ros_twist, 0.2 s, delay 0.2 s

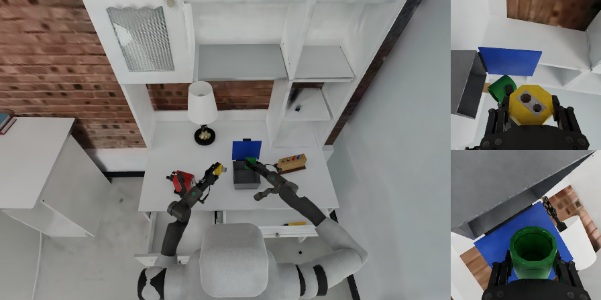R 551 -126 150, 78 55 -32, -33 78 54, 52. L 484 38 204, 78 -62 -3, 13 11 99, 54. Camera -96 25 1195, 57 -2 -82, -2 -100 1

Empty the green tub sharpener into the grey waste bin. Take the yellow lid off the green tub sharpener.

right_twist: {linear: {x: -0.003, y: 0.001, z: 0.000}, angular: {x: 1.54, y: 1.11, z: -0.60}}
right_gripper: {position: 0.012}
left_twist: {linear: {x: 0.001, y: 0.003, z: 0.001}, angular: {x: -0.01, y: 0.01, z: 0.01}}
left_gripper: {position: 0.014}
